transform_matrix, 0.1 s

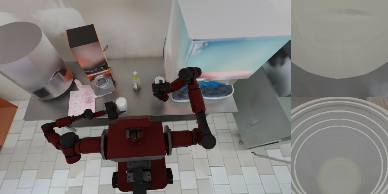R 557 -219 162, 85 1 -53, 1 -100 -1, 92. L 366 129 68, 29 -94 -17, -96 -29 0, 71. Camera -167 -42 1278, 46 -3 -89, -7 -100 0
right matrix: 0.529 0.007 0.849 0.557 -0.001 -1.000 0.009 -0.219 0.849 -0.006 -0.529 0.162; gripper: 0.092
left matrix: 0.047 -0.956 0.290 0.366 -0.164 -0.294 -0.942 0.129 0.985 -0.004 -0.171 0.068; gripper: 0.071

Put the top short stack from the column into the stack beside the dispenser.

right matrix: 0.527 0.007 0.850 0.551 -0.001 -1.000 0.009 -0.219 0.850 -0.006 -0.527 0.168
left matrix: 0.044 -0.956 0.290 0.366 -0.165 -0.293 -0.942 0.129 0.985 -0.006 -0.171 0.068; gripper: 0.064
